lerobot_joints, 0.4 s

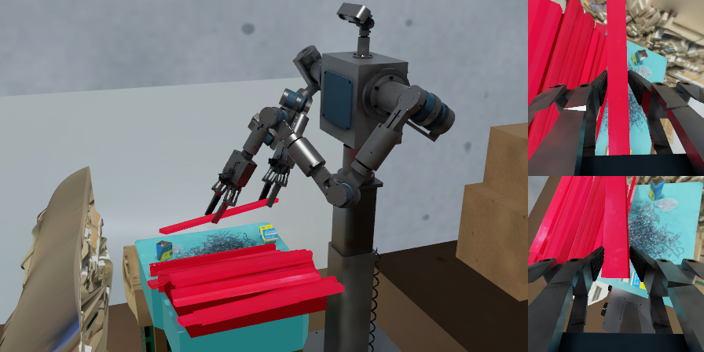R joints 146 -104 -143 -99 21 107 59, 380 85 174, 53 31 -79, 25 -95 -20, 41. L joints -123 -97 140 -103 -2 106 -71, 575 141 178, 48 -10 -87, 25 -93 25, 33. Camera 982 1739 908, -32 -88 -34, -94 34 0
{"right_j1.pos": 146.4, "right_j2.pos": -104.1, "right_j3.pos": -143.1, "right_j4.pos": -98.6, "right_j5.pos": 20.9, "right_j6.pos": 106.7, "right_j7.pos": 58.8, "right_grip.pos": 43, "left_j1.pos": -122.7, "left_j2.pos": -96.7, "left_j3.pos": 139.7, "left_j4.pos": -102.7, "left_j5.pos": -2.3, "left_j6.pos": 105.7, "left_j7.pos": -70.6, "left_grip.pos": 35}

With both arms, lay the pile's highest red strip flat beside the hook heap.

{"right_j1.pos": 146.0, "right_j2.pos": -103.5, "right_j3.pos": -144.5, "right_j4.pos": -99.5, "right_j5.pos": 19.3, "right_j6.pos": 108.4, "right_j7.pos": 60.4, "right_grip.pos": 33, "left_j1.pos": -122.8, "left_j2.pos": -96.0, "left_j3.pos": 142.0, "left_j4.pos": -100.9, "left_j5.pos": -4.0, "left_j6.pos": 101.4, "left_j7.pos": -71.8, "left_grip.pos": 25}
